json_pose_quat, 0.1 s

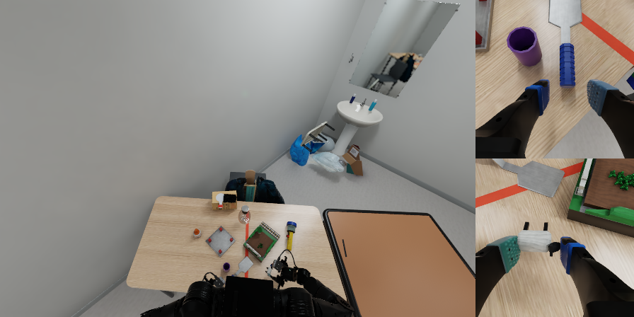R 191 -147 67, 26 67 -70, 92 -39 -3, 41. L 116 104 58, 52 -51 -69, -71 -70 -2, 41. Camera -75 47 1195, 70 1 -72, 4 -100 2
{"right": {"position": [0.191, -0.147, 0.067], "rotation": [0.226, -0.771, -0.504, -0.316], "gripper": 0.041}, "left": {"position": [0.116, 0.104, 0.058], "rotation": [0.145, 0.846, -0.357, 0.368], "gripper": 0.041}}

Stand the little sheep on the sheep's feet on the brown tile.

{"right": {"position": [0.203, -0.143, 0.079], "rotation": [0.186, -0.797, -0.511, -0.263], "gripper": 0.000}, "left": {"gripper": 0.042}}
